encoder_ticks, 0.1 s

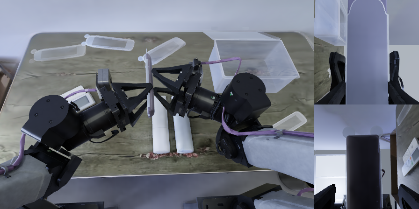R joints 17 80 16 63 -45 90, 278 -21 206, 47 88 -1, -1 0 -100, 70. L joints -27 71 10 61 33 -90, 247 4 209, 51 -86 1, 0 1 100, 42. Camera 34 0 557, 47 -5 -88, -4 -100 3
2239,2954,2225,2769,1540,3073,70,1746,2853,2166,2742,2424,1020,42

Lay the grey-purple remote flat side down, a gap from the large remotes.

2273,2986,2257,2777,1590,3067,69,1746,2853,2166,2742,2424,1020,29
